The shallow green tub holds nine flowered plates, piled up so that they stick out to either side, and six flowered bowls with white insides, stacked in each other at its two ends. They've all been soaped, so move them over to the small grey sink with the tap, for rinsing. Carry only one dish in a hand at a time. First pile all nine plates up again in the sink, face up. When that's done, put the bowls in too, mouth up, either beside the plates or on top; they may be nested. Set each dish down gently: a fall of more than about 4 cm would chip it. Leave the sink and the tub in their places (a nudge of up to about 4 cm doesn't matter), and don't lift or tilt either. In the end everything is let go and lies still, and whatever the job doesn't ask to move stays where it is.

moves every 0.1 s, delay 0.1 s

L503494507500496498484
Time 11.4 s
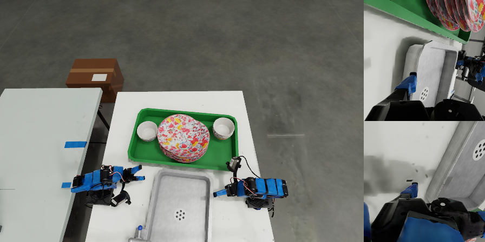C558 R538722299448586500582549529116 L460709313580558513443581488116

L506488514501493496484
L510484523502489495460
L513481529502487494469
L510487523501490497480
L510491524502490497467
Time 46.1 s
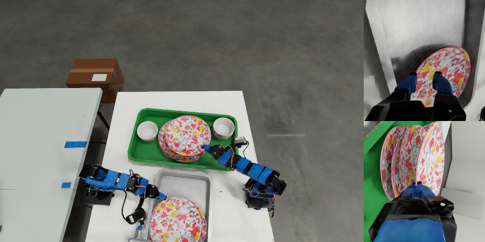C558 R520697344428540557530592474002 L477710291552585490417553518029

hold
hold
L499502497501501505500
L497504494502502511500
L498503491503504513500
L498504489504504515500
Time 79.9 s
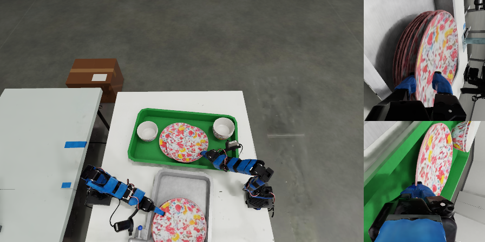C558 R519717345435556552544583464002 L478714277572562470448578534029

R500480499507501510500 L498502502509502515500
R500470500510501514499 L496503503509501515500
R499462501512501517499 L494504505509501515500
R497467502510501514499 L495506505507501511500
R497482502505500507499 L493505506503500505500
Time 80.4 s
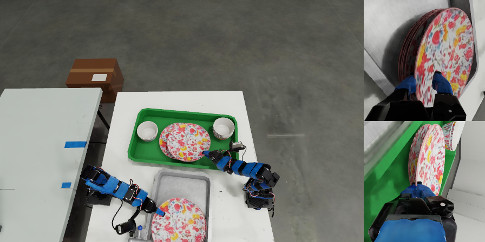C558 R521709344429542557532591473002 L477713278557579477434561544029

R498492501502500504499 L489505509502499503500
R498492501502500504499 L486499510501499502500
R498492501502500504499 L486496511501499501500
R498491501502500504499 L490497508
R498492501502500503499 L492499507500498501500
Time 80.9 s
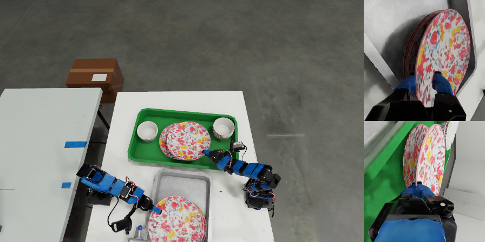C558 R521709343429542557532591473002 L474709279560576476437564543029

R498494501 L491500508499497501500
R499496501 L491499508498496501500
R499497501 L492500507499496502500
R499497500 L493501507499496502500
L493502507499497502500
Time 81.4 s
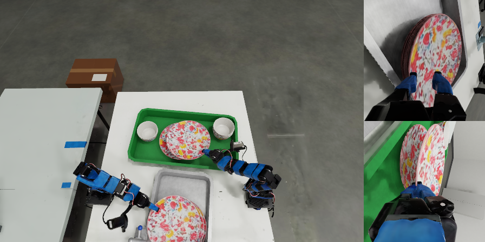C558 R521708344429540557530592474002 L472705281565571474439569539029

L491505508499497503500
L492507506500497504500
L494509505501498506500
L495511505502498506500
L496510504502499505500
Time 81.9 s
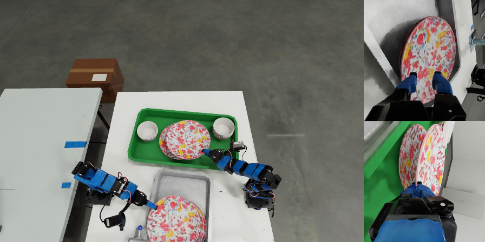C558 R520707344429540558530592474002 L471703282567569474440572536029

L495510504502499505500
L495510504502498505500
L496508503501499504500
L498504502
L499503501
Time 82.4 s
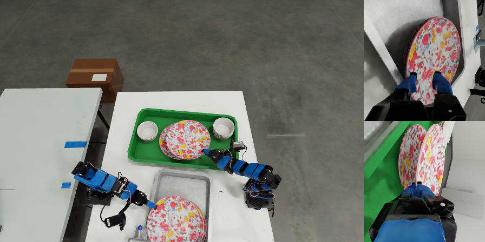C558 R520707344429540558530592474002 L470705283566571475438570536029

hold
hold
hold
hold
hold
L491505497497501496489
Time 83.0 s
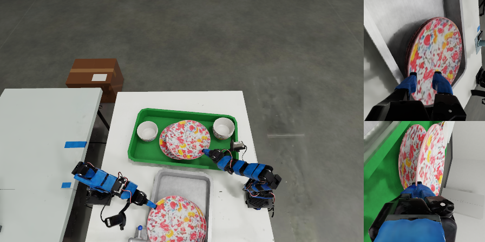C558 R520707344429540558530592474002 L470705283565572475437569536029

L484507493492503491489
L488509494490502488481
L496509497489500486487
L500510498491499487486
L502508497492500488494
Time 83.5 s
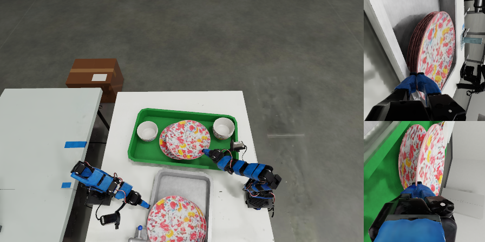C558 R520707344429540558530592474002 L467709281579550465455587522000

L505507496497500496500
L506508494
L511503492
L513502491499501499500
L512502492
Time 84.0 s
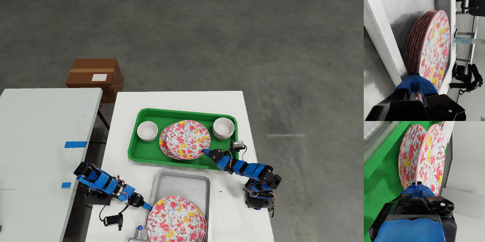C558 R520707344429540558530592474002 L470713280580548464456588520000

L511502492
L507500494
L503498496
L496494500500501499514
L490492504500501500508
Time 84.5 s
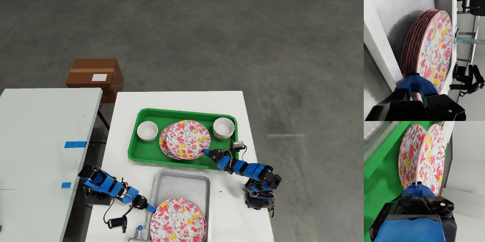C558 R520707344429540558530592474002 L472713278580548464456588520002

L492492503500501499505
L490485504501500500516
L485477507501500502517
L492479504499500498512
L499489500499500496500
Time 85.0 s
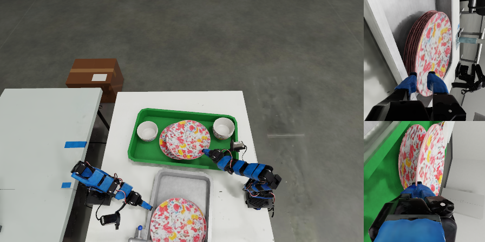C558 R520707344429540558530592474002 L466707281579551465454586521023

L500498499
hold
R499496491500497500499 L497493509501497500500
R499493483500494500499 L494488518501494500500
R497492472500490499499 L492486527501489499500
R496494464499487499499 L490489533501486500500
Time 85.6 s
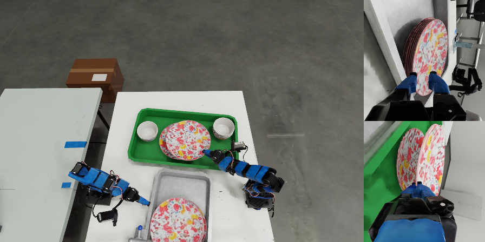C558 R521704340426539555530592476002 L464704286579554471450584519023

R496495471500489500499 L493492526501488499500
R496497471500488500499 L496495525502488499500
R495499465500485499499 L495499530503485501500
R496501473499488499499 L497498521502489500500
R496500475500489499499 L499499521501488501500
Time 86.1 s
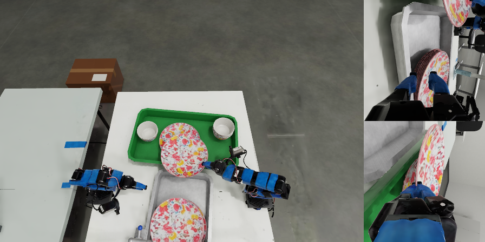C558 R518702324415539536535592483002 L460703301582557493444582507023

R497502468500485498499 L498500527502485503500
R496503461499482498499 L499500532503482503505
R496502462500482499499 L501499533502482502505
R497503463500482499499 L504499535502481503500
R497504463500482498499 L506499537501481503500
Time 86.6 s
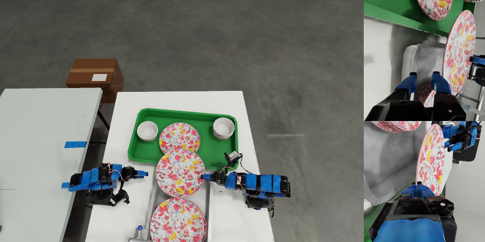C558 R516702309410540515539592492002 L460705315577562516439579493027

R498505467500484498499 L508501537501483504500
R499504469500485498499 L509503536501485504500
R500505476500489498499 L507504529500489503500
R500506476500489497499 L507507529501490502500
R499505475500488498499 L509509532501490501500
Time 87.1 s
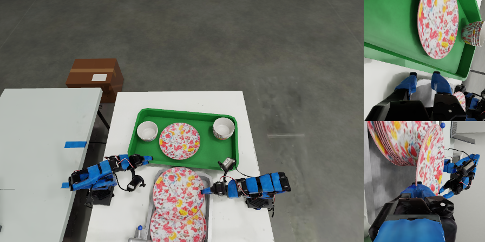C558 R515703294409541492541591503002 L463707333566565537440576475027

R499504475500488498499 L508510529500491502500
R498503475500489499499 L508513527501493502500
R497505476500489499499 L508515525501494501500
R498506478501490498499 L506514522501495501500
R499505483501492498499 L505511518501496500500
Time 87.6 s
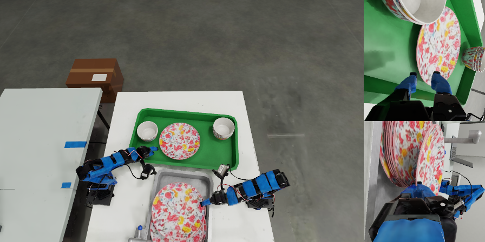C558 R514704282413543475542590510002 L467714346559567545442574467027

R499505486500494499499 L504509514501497500500
R498504487500495500499 L503508511
R498505490500496499499 L503506509502499500500
R499505491500496499499 L502505508501499500500
R499505492500497499499 L502504507
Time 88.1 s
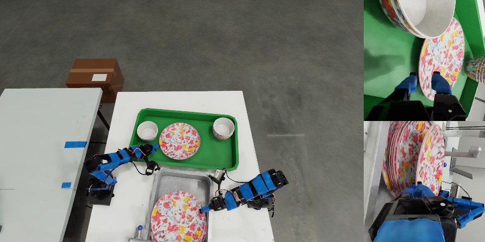C558 R513706277415543469541590513002 L468718350557567548442574465027

R499504492500497499499 L503503507502499499500
R500504492501497499499 L503503507
R500504493501497499499 L502504507
R499502495 L502502505
R500502497 L502499503
